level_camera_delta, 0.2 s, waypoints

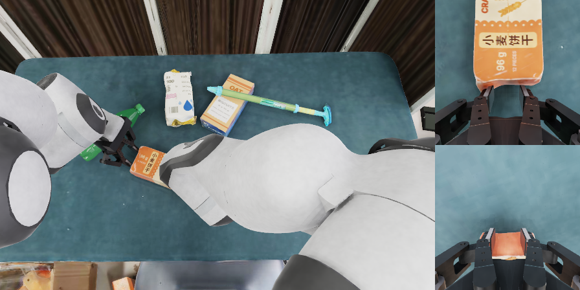R -35 824 251, -31 94 13, -36 1 -93, 36. L -275 822 345, 32 94 -12, -36 0 -93, 36. Camera 857, -1 91 42, 100 2 0

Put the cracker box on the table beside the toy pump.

R476485506499500502501 L519487488499500500500
